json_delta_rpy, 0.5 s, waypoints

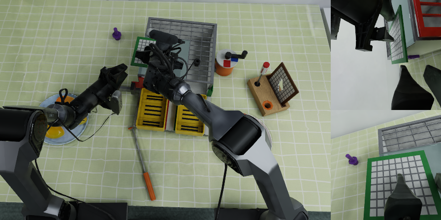R 490 34 127, 76 1 -65, -15 -97 -19, 51. L 428 152 112, 78 -60 -16, -12 10 -99, 30. Camera -6 0 850, 38 2 -92, 4 -100 0

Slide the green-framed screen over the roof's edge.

{"right": {"position": {"x": -15.6, "y": -8.1, "z": 23.0}, "rotation": {"roll": 0.3, "pitch": 0.4, "yaw": -0.3}, "grip": 0.50}, "left": {"position": {"x": -0.1, "y": 0.1, "z": 0.1}, "rotation": {"roll": 0.0, "pitch": 0.0, "yaw": 0.1}}}
